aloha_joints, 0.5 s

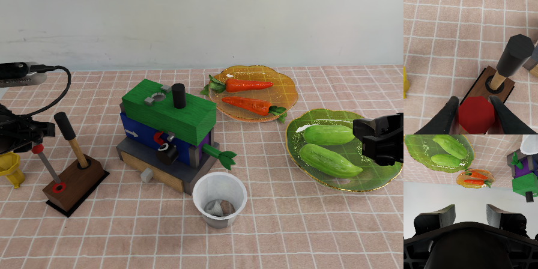R joints 32 52 -46 -34 37 42, 276 -204 272, 84 13 -53, -16 99 0, 51. L joints 4 73 -55 -4 35 2, 349 313 191, 63 3 -78, 7 -100 1, 19. Camera 13 19 529, 70 1 -71, -1 -100 -3
[0.077, 1.282, -0.954, -0.064, 0.617, 0.031, 0.19, 0.565, 0.902, -0.809, -0.593, 0.652, 0.730, 0.50]

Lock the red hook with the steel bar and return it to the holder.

[-0.041, 1.382, -1.245, -0.251, 0.859, -0.014, 0.00, 0.565, 0.902, -0.809, -0.593, 0.652, 0.730, 0.51]
